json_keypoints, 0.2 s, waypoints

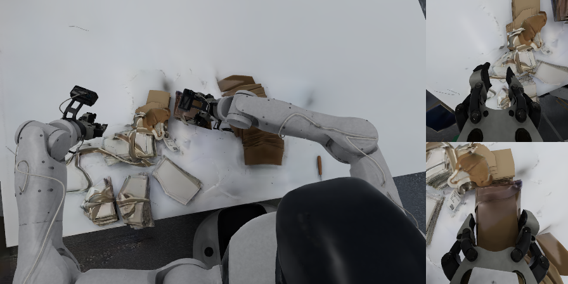R 517 170 82, 33 63 -71, 89 -46 1, 94. L 486 474 184, 36 -21 -91, -49 -87 1, 32. Camera 199 152 1072, 19 -3 -98, -17 -99 0
{"right": {"points": [478.1, 94.6, 167.3, 466.9, 195.8, 82.0, 567.9, 143.6, 82.6]}, "left": {"points": [442.8, 499.6, 293.4, 473.7, 451.8, 184.6, 499.1, 496.9, 184.3]}}

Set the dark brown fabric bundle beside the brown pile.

{"right": {"points": [475.8, 102.4, 142.6, 481.5, 194.3, 57.1, 547.6, 160.6, 57.6]}, "left": {"points": [442.2, 499.9, 293.2, 472.9, 451.9, 184.4, 498.5, 497.5, 184.1]}}
